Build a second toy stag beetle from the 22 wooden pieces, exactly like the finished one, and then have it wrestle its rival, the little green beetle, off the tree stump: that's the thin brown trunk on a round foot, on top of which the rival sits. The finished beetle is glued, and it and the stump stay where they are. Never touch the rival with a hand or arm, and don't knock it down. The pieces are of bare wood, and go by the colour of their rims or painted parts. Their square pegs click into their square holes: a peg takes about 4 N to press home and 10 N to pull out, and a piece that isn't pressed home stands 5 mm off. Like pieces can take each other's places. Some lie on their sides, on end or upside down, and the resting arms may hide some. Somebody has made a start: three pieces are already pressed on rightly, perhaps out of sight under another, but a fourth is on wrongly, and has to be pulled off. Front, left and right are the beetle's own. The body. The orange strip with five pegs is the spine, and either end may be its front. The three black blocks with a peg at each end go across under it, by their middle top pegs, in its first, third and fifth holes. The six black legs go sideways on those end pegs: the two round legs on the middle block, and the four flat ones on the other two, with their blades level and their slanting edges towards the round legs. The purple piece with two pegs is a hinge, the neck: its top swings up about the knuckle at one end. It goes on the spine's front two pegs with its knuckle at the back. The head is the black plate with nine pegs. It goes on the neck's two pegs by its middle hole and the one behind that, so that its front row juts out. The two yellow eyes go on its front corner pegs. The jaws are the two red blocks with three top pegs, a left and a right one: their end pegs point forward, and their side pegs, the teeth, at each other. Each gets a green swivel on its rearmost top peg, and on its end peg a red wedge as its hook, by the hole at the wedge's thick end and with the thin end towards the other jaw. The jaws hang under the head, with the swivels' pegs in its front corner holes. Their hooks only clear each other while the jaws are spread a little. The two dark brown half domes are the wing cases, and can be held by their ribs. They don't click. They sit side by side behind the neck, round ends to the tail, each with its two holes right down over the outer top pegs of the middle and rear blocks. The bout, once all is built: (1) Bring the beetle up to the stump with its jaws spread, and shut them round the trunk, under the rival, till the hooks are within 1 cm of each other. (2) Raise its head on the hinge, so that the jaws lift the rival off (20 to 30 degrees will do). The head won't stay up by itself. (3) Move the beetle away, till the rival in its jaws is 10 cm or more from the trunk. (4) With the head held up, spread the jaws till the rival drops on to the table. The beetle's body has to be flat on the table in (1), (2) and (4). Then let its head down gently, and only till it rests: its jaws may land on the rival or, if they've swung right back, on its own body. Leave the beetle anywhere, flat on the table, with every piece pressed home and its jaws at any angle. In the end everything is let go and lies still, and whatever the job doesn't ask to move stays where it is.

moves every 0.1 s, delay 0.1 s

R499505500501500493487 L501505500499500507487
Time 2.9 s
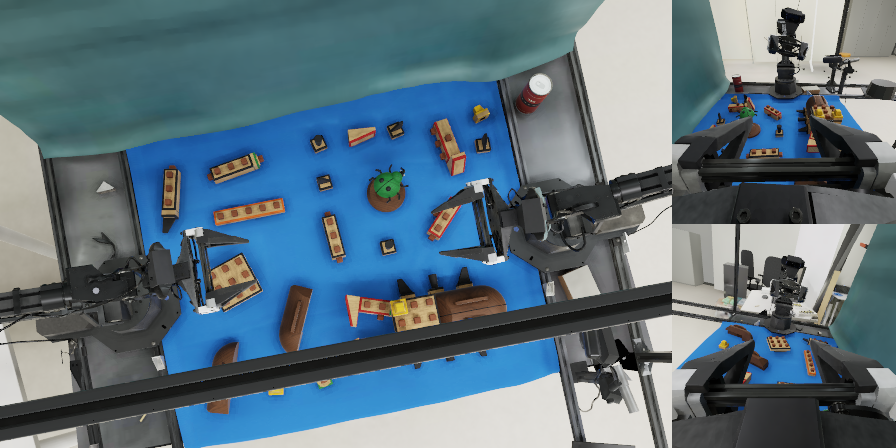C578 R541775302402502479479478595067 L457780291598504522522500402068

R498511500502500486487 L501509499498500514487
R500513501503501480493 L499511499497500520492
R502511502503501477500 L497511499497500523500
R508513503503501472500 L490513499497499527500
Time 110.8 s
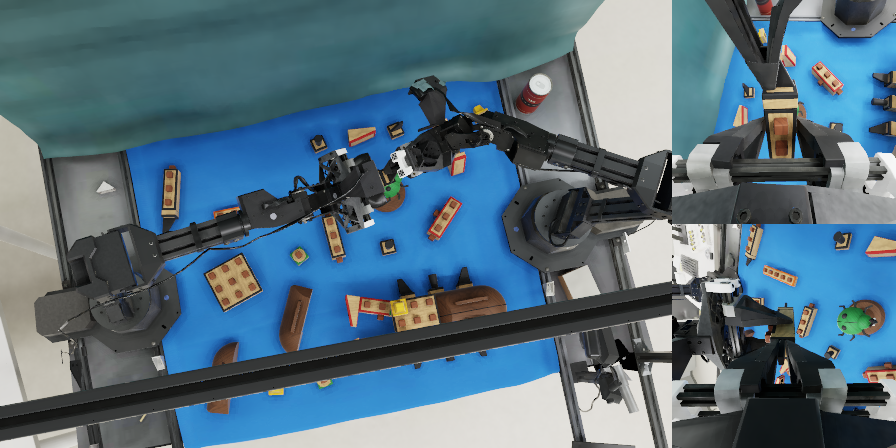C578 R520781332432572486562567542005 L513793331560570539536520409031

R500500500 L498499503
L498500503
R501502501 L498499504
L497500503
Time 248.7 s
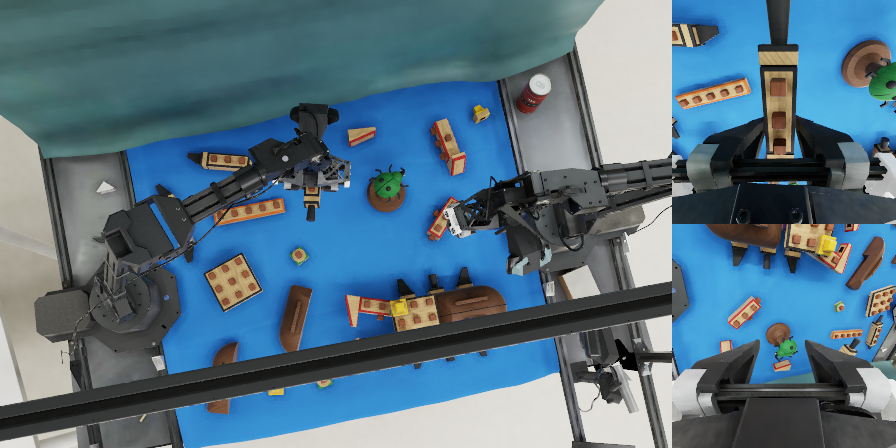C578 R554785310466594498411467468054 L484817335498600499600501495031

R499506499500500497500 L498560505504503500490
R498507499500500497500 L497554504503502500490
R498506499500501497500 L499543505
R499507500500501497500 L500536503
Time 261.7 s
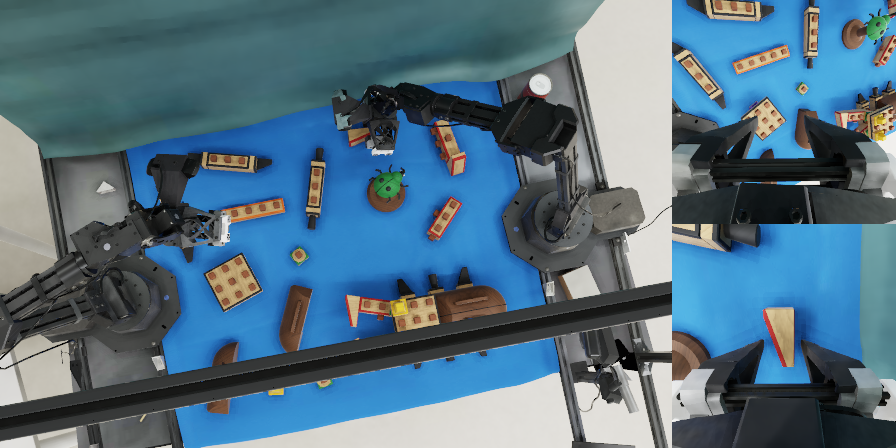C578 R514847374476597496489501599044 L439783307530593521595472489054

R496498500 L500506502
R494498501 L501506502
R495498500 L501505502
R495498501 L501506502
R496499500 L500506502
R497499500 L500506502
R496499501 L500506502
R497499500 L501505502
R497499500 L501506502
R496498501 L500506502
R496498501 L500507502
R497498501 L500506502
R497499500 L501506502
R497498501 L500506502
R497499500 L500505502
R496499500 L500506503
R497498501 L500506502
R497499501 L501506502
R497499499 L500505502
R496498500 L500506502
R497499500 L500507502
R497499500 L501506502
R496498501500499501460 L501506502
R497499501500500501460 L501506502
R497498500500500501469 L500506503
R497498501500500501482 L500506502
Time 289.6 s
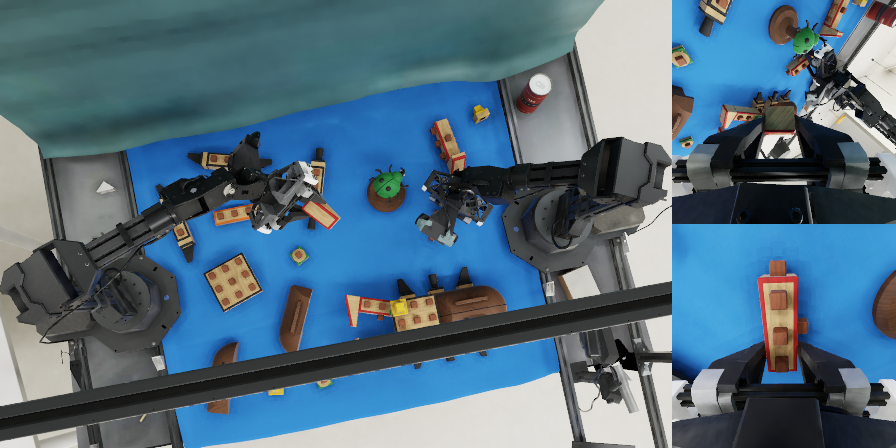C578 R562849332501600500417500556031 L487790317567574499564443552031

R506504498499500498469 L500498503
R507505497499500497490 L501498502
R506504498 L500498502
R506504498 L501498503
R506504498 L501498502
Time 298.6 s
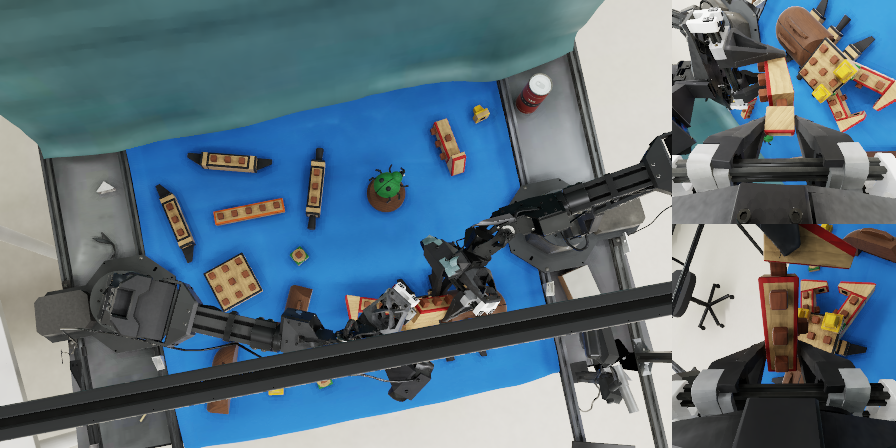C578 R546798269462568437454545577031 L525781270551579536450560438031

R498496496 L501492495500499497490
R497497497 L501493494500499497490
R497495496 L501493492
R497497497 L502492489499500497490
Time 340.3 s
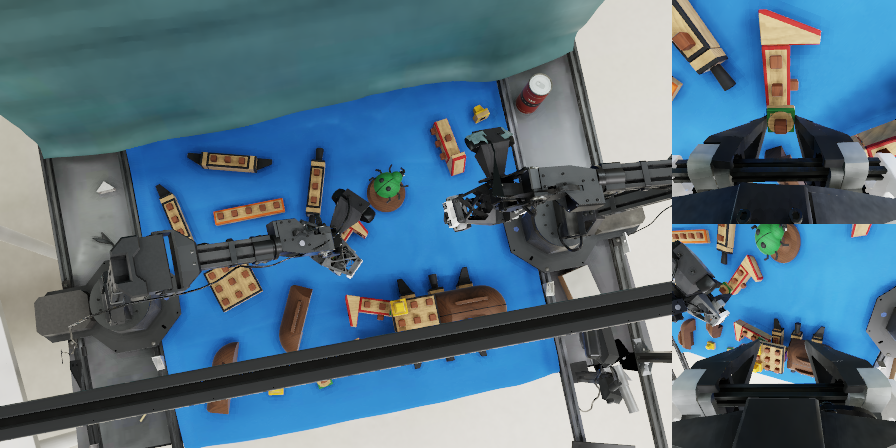C578 R553785311467594496591533523054 L491836302504600506583500444031

R500503501 L493492501503500491490
R499503501 L493492500503500489490
R499502500 L493490501503499488490
L494490499503499488490
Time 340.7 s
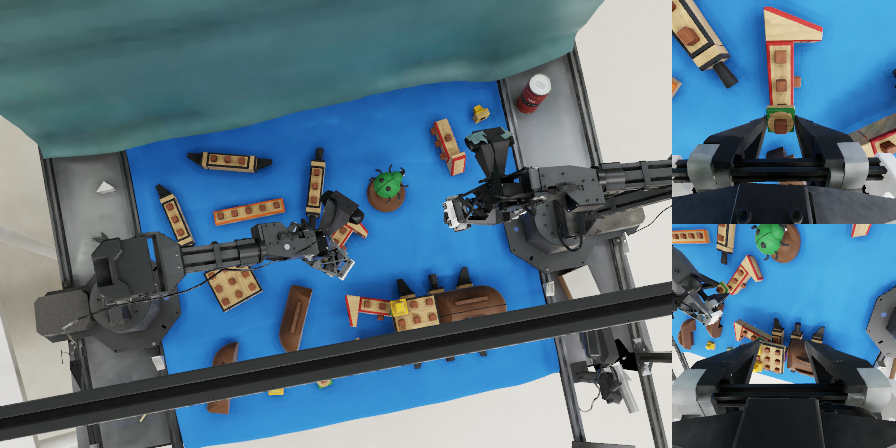C578 R553785311467594496591533523054 L488836302514599508582493444031

R499502501 L496491501502500491490
R499502500 L498491501502500495490
R498501500 L499492502501500497490
R499502500 L499493501
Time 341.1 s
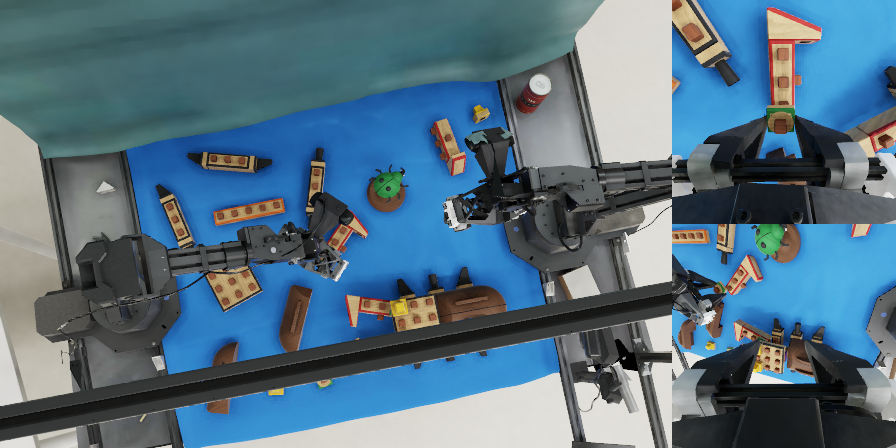C578 R553785311467594496591533523054 L487835302521597510582488444031

R499502501 L499493500
L500492502
L499493502
R499502500 L499493502
L500493502
L499493500
L500493502
L499493501
L499492502
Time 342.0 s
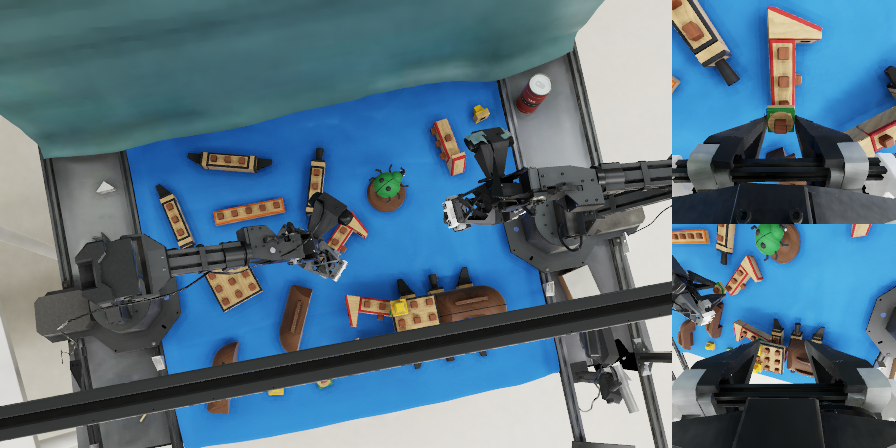C578 R553785311467594496592533523054 L487836302522597510582487444031

L500492501
L500493501
L500493501
L499494502
L500493502
L499493501
L500493501
L499494501
L499494501
L500493503
L500493502
L499494501
L501495503
L504495504502502498490
L505497507
L505497506
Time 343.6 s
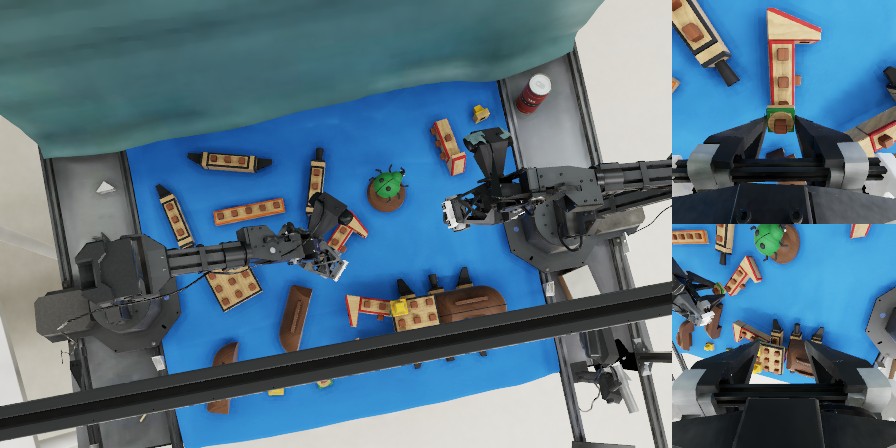C578 R553785311468595496592532523054 L487835302522597510582487444031

L504498505
L502500505
L501502505
L500503504501500500490
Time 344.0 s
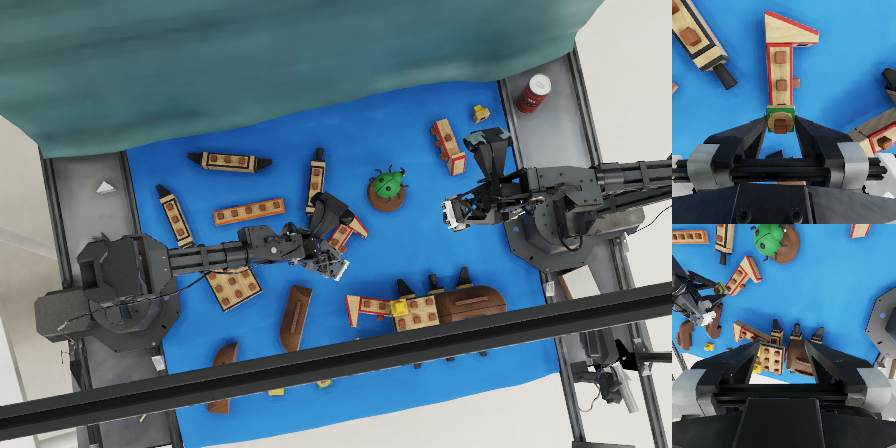C578 R553785311468595496592532523054 L488836302523597511582487444031

L499503504
L498504503
L499503503500500500490
L497505503
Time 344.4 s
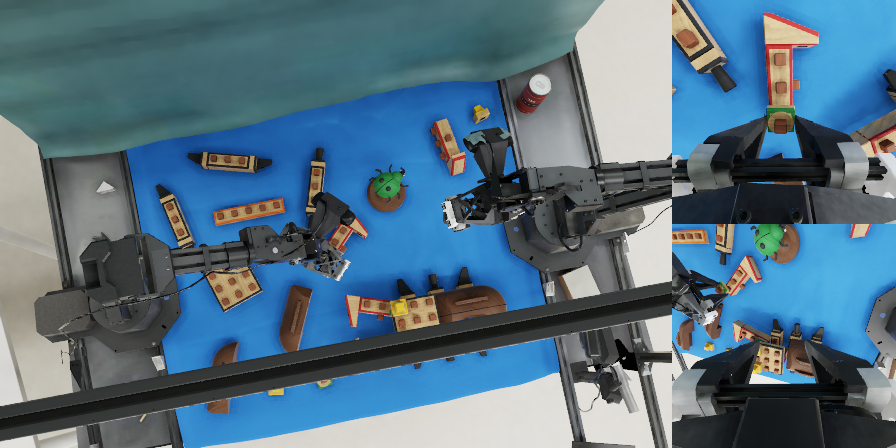C578 R553785311468595496592532523054 L489837302523597511581487443031

L498505503
L497505503
L498505502
L500500500
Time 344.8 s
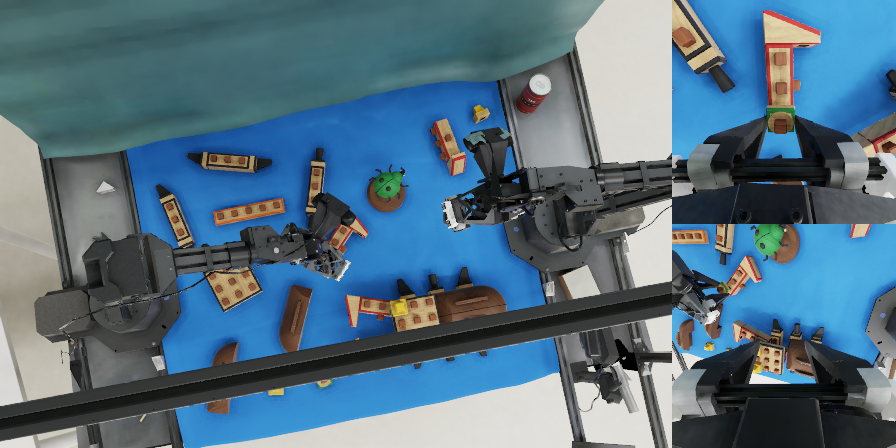C578 R553785311468595496592532523054 L489838302523597511581487443031

L500500500
L499500501
hold
L500498501
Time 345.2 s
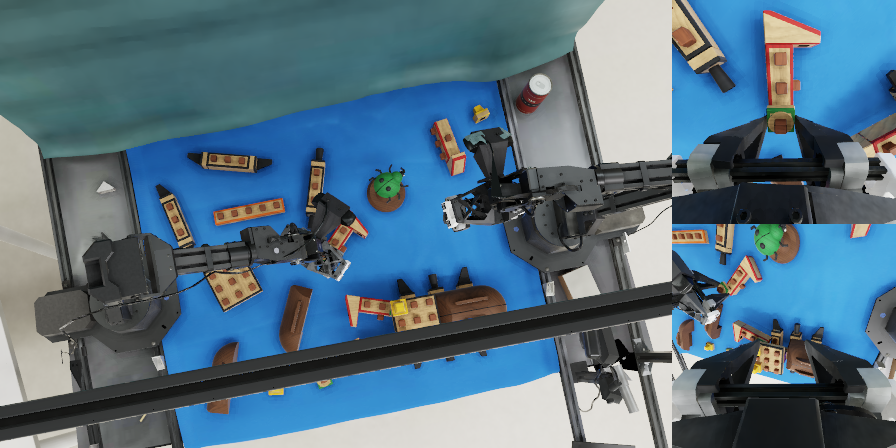C578 R553785311468595496592532523054 L489838302523597511582487444031

L498498502
L496497502
L497497503
L497496502
L500497503
L503498504
L503497504
L503497503500500499490
L504499503
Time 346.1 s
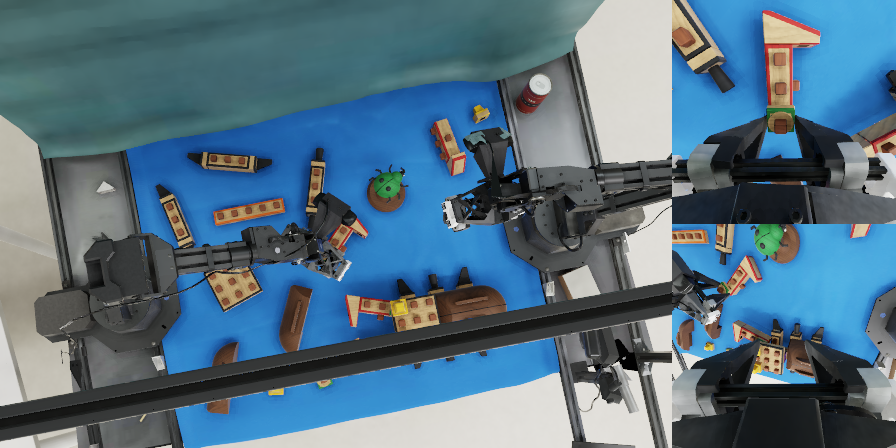C578 R553785311468595496592532523054 L489838302522597511582487444031

L505500503
L505499504
L504499504
L505498504
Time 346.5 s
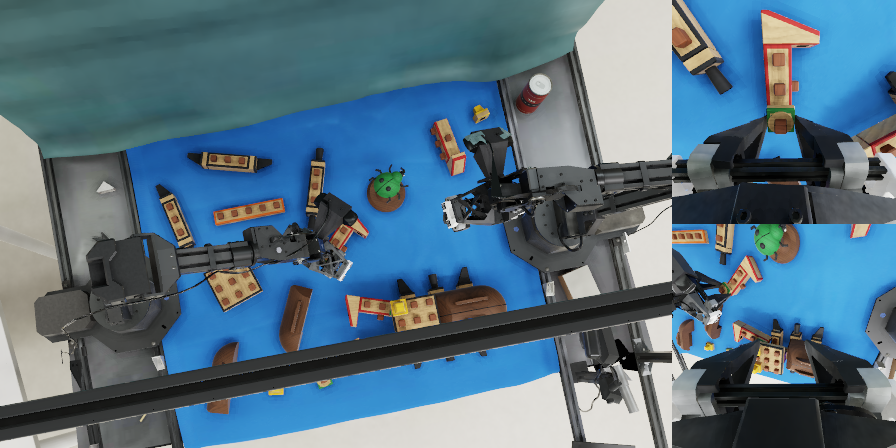C578 R553785311468595496592532523054 L490839302523597510582487444031

L504497505
L503498504
L503496504
L502498503500501502490
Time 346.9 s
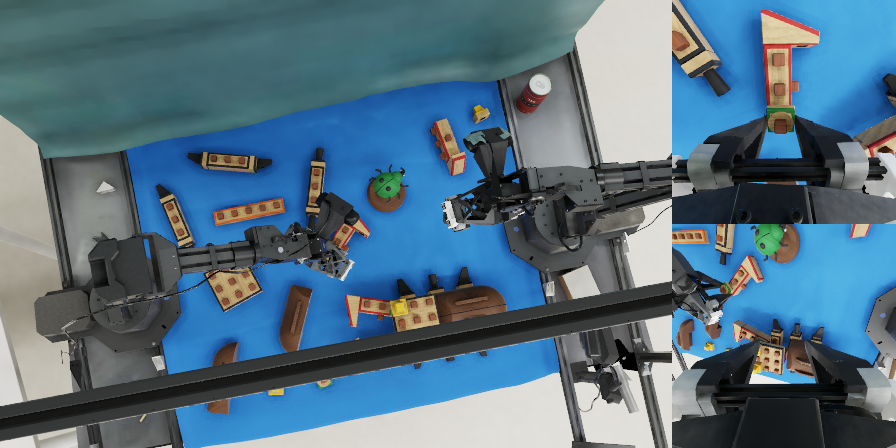C578 R553785311468595496592532523054 L491839302523597510582487444031

L502499503499501505490
L502499503499501506490
L501500503499500507490
L502500502499500507490
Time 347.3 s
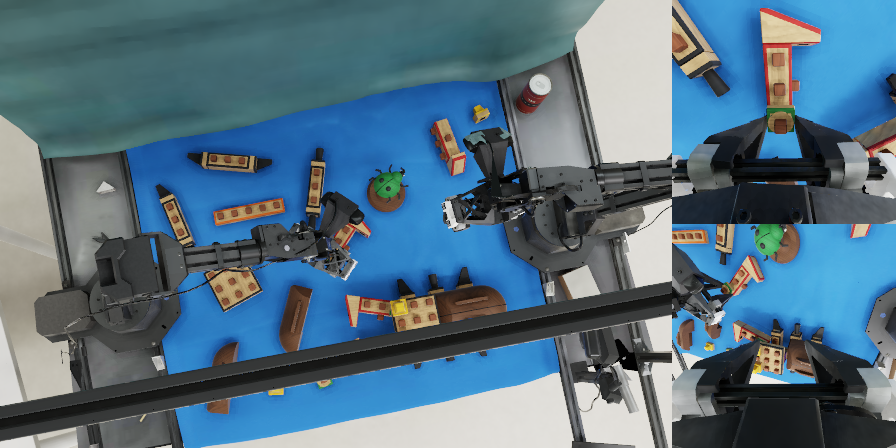C578 R553785311468595496592532523054 L491839302517598509582491444031

L499500503499500508490
L500499502499501508490
L500499502499501508490
L500499502499501505490
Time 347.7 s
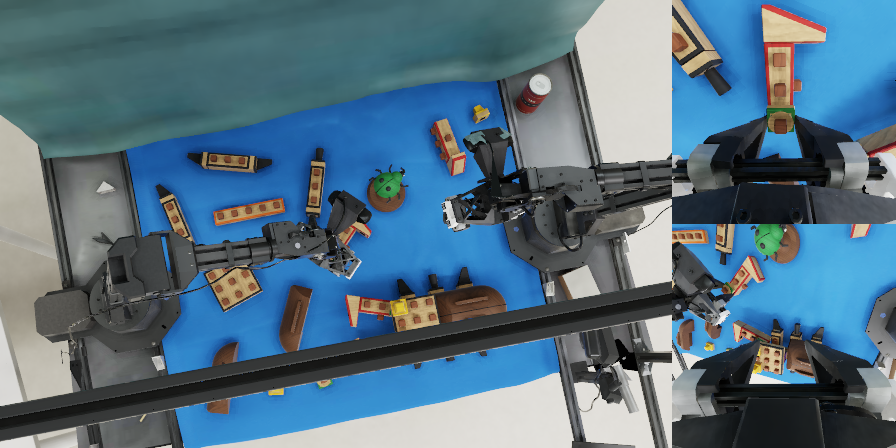C578 R553785311468595496592532523054 L491839302508599507583497445031

L499497503
L500498502
L500497502
L500500500
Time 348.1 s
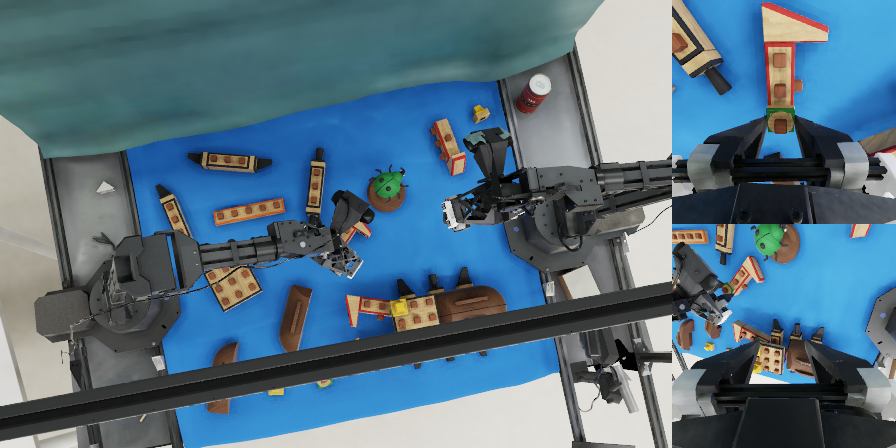C578 R553785311468595496592532523054 L491839302505600506583500444031

L500500500
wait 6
L499503500500500501490
L499505499501500502490
L499507500
L497510499
L496511499
L500500500500500500490
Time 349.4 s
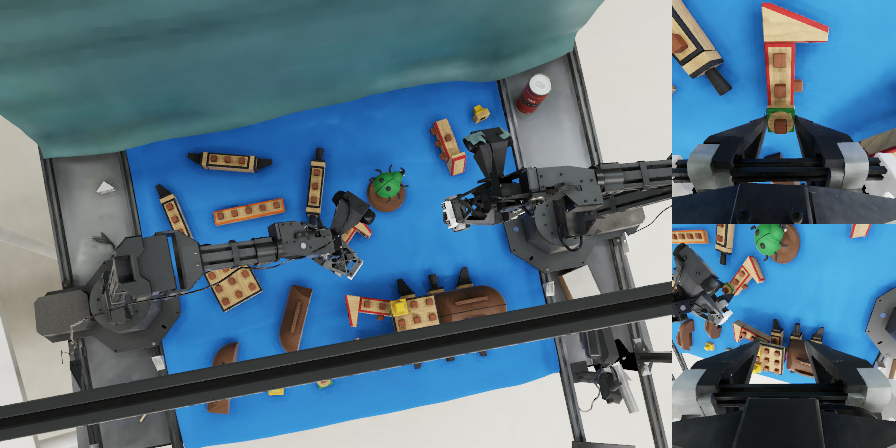C578 R553785311468595496592532523054 L491839302504600507583500444031

L500500500
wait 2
L500504500498500501490
L499508500496500503490
L498507501496499503490
L498509500497499503490
L497510500498499502490
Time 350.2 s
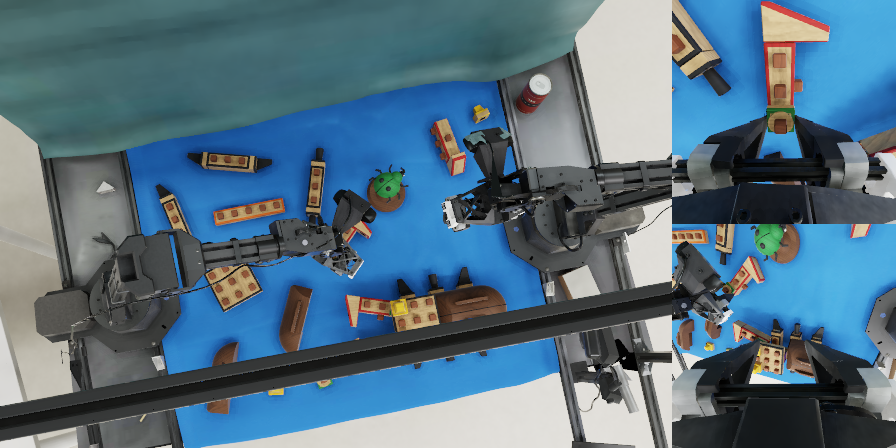C578 R553785311468595496592532523054 L491840302503600504582500443031

L496512500
L496512499499499502490
L493516499499499504490
L493517498499499504490
L492519500499499504490
L491521499499499504490
L491522498499499505490
L491524497499499505490
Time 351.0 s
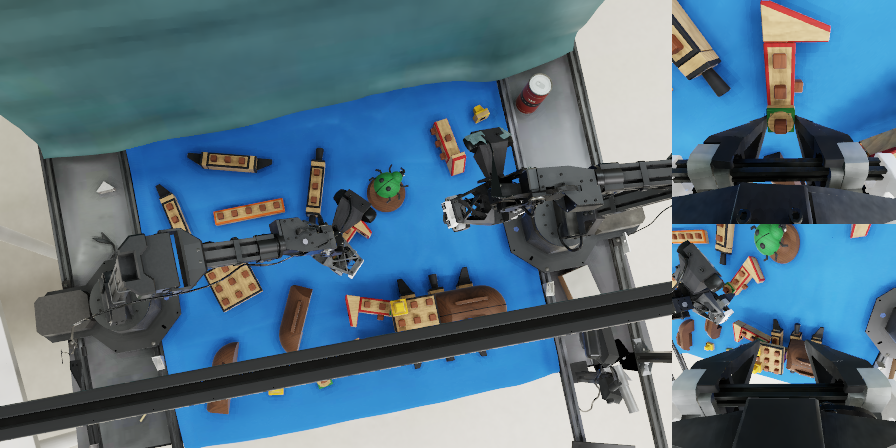C578 R553785311468595496592532523054 L491840303503600503582500443031

L490523498499499505490
L489522497498499506490
L488522497498499506490
L487523496498499507490
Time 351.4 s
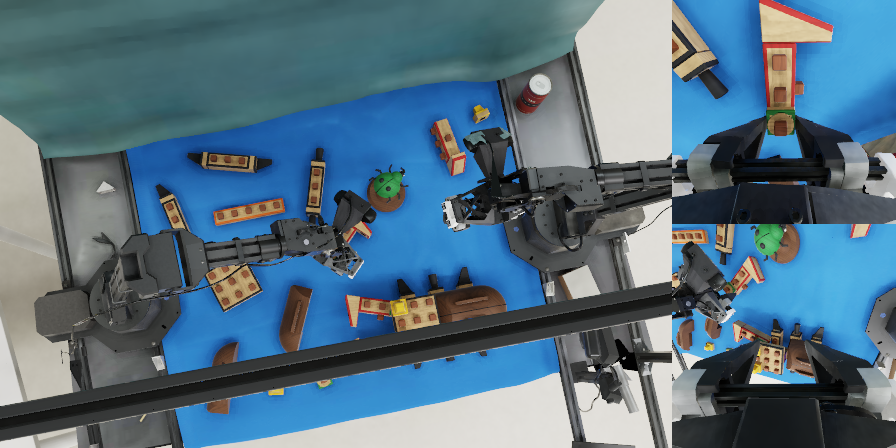C578 R553785311468595496592532523054 L492842303503600503583500444031

L487523497498499507490
L487522497498499507490
L500500500500500500490
L500500500
L499501501
L498503500
L497504499
L497504501
L497503500
L498504500
L498503500500499501525
L497503501500499501525
L497503500500500501521
L498501500
hold
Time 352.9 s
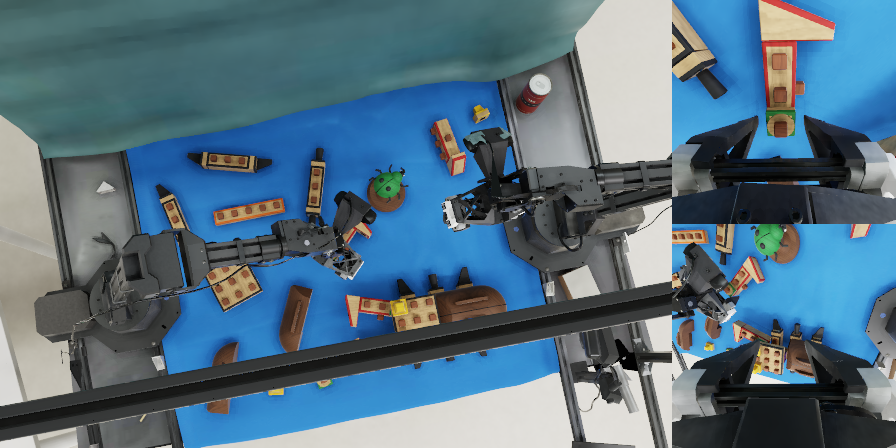C578 R553785311468595496592532523054 L491843302502600503582500443054

hold
L498499502
L498499501
L498500501
L499498501
L499499501
hold
hold
L499499501
L500498501
L500498502
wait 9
R494511511502500498512 L500488500
R488520523504500497512 L499476499
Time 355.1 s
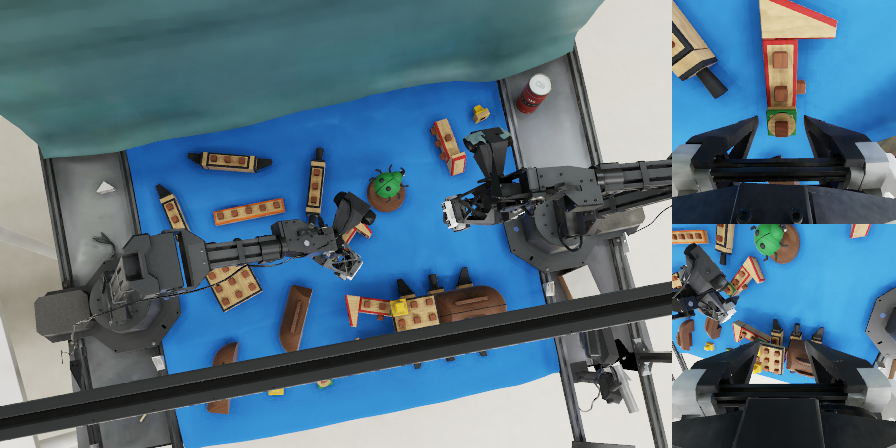C578 R553785311467594496591533524057 L491843302501600503582501443054

R485533538505500493507 L498458498
R486540547506500491500 L496447498501500497500
R491546555505500489500 L486437496502500494500
R495549558504499489500 L476431494502500491500
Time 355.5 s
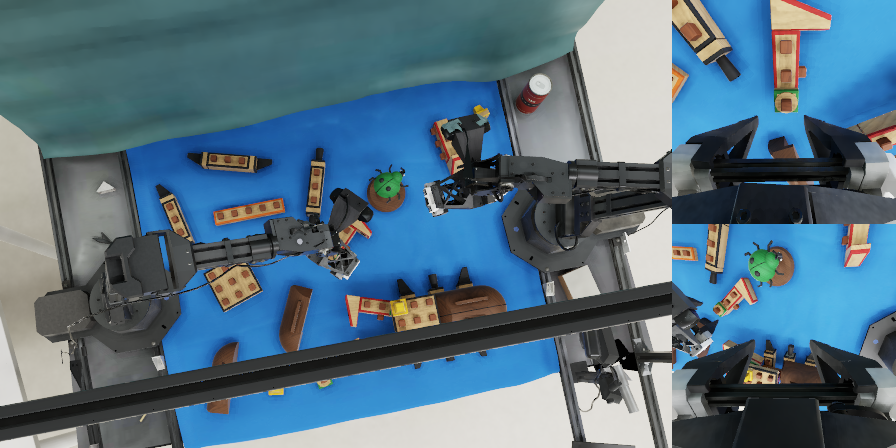C578 R547796324475597502593524528066 L488830301501600503582501443054

R505552560503500488500 L463433491503500491500
R510551560501500489500 L456435489503500491500
R518551556500499489500 L449443487503500491500
R523550553498499490500 L445448487503500491500
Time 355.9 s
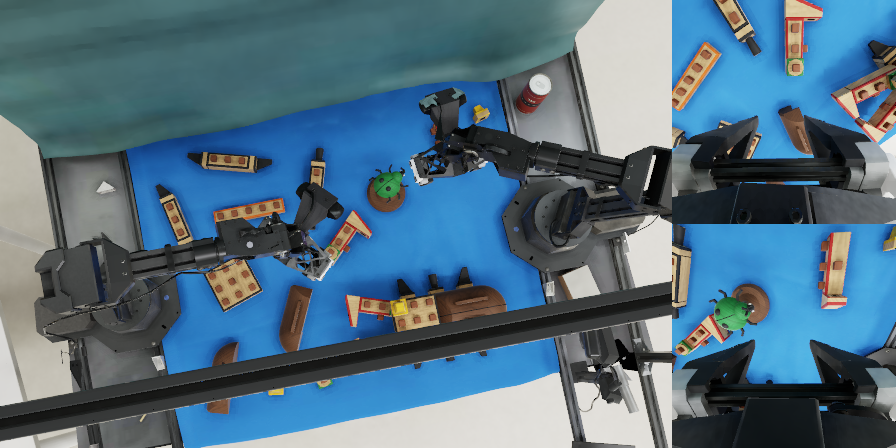C578 R548813344488599505595510531066 L476807298513599507582493443054

R527546544497500491500 L446458487502500492500
R528542537497500493500 L447466488502500493500
R525538526497500495500 L452479490502499494500
R520536518497500496500 L458485492502499495500
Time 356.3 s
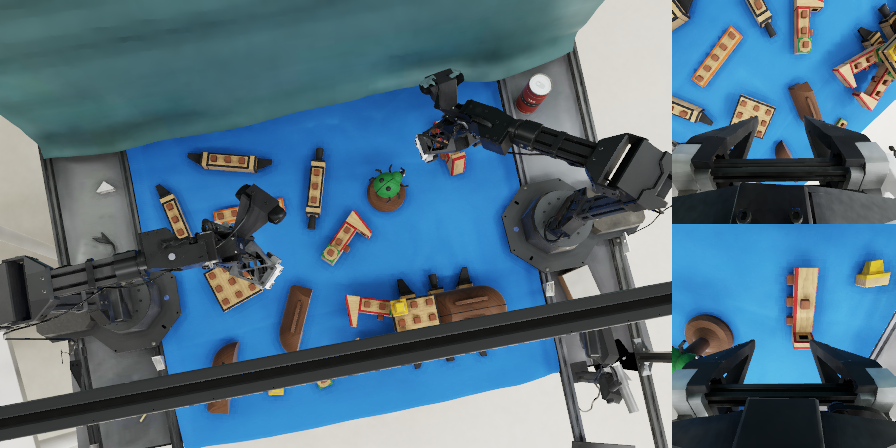C578 R555829360498600502595502533066 L457790293525596510580485442054

R512532508498500497500 L467491493501500497500
R507528502 L472496494501500498500
R504517499 L485502498
R503507499 L496504499
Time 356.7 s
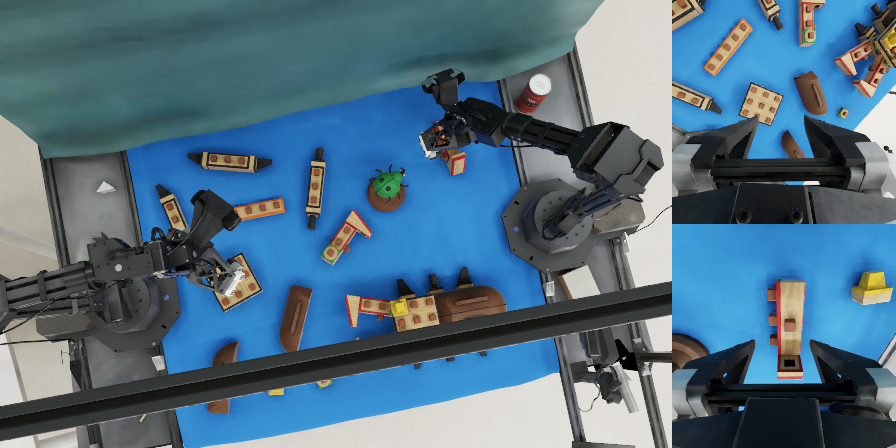C578 R559839364500600500595499533066 L445785290533594512579480442054

R503502498 L501506501
R502501498 L503506502
R503501498 L503506502
R503501498 L503507502499500503500
R503501497 L503506502
R503501497 L503507502500500503500
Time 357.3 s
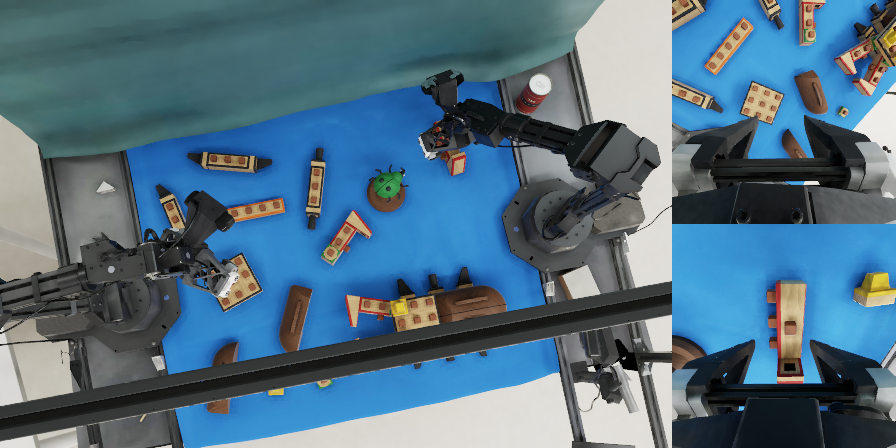C578 R559840364500600500595499533066 L444785290533594512579479442054

R503501498 L503506501500500503500
R503500499 L503506501499500503500
R503501497 L503507501499500503500
R503500498 L503507501499501503500
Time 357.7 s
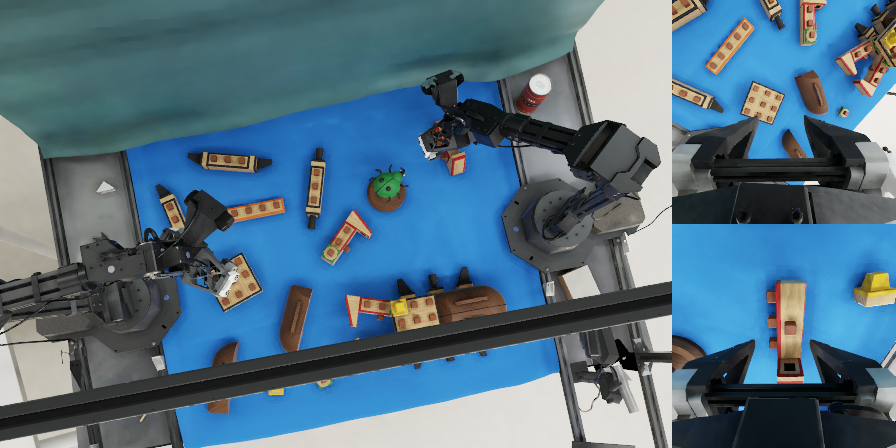C578 R559840364500600500595499533066 L443785290533594512579480442054

R503500497 L504507501
R503501498 L503506501
R503500498 L503506501
R503500498 L503506501
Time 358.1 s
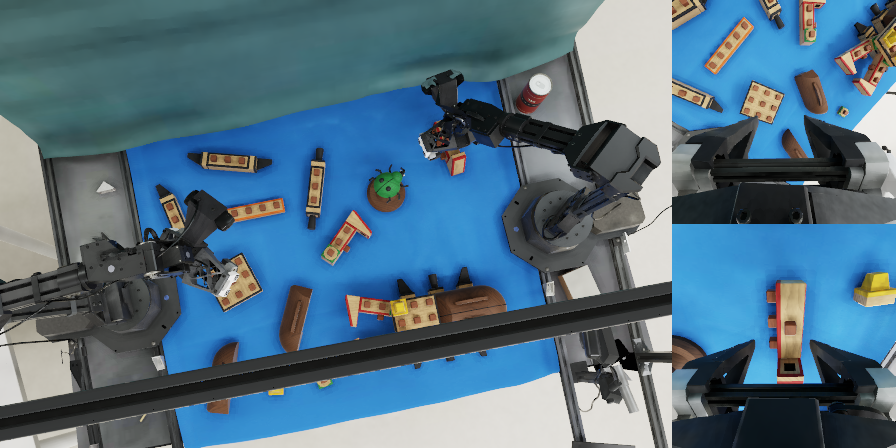C578 R559840364500600500594499533066 L443785290533594512579479442054

R502500498 L504506501
R503500498 L504506501
R503500498 L504506501
R503500498 L504506501
R503500498 L503506502
R502500498 L503506502
R503501498 L504507501500500503500
R503501498 L504505501
R502500498 L504506501
R502500498 L503507501499500503500
R503500498 L504506501
R504500495499501501500 L504505500
R505499492499501502500 L504506500
